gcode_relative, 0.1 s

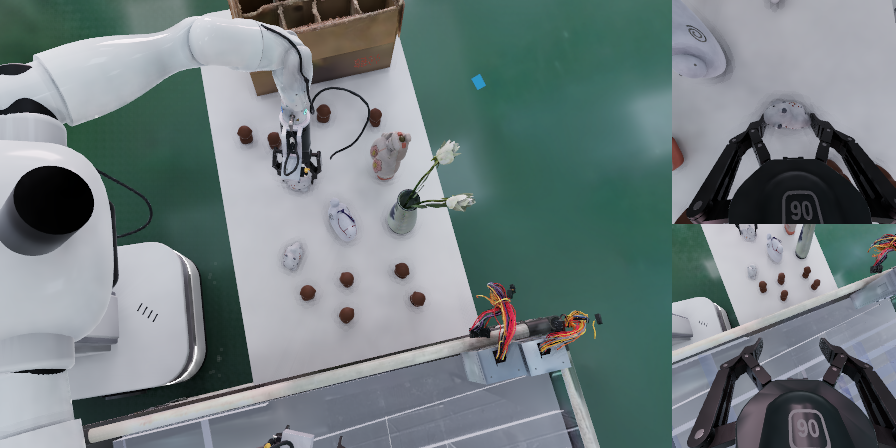R 342 -353 339, 27 44 -85, 94 -32 13, 95. L 370 255 13, -8 -30 -95, -97 25 0, 74. Camera 404 -215 1333, 4 24 -97, 99 -15 0

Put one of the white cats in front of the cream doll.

T1 G91 G1 X0.0 Y0.0 Z0.0 A0.0 B0.0 C0.0 S94.5
T2 G91 G1 X0.1 Y-0.1 Z-0.5 A0.0 B0.0 C0.0 S33.9
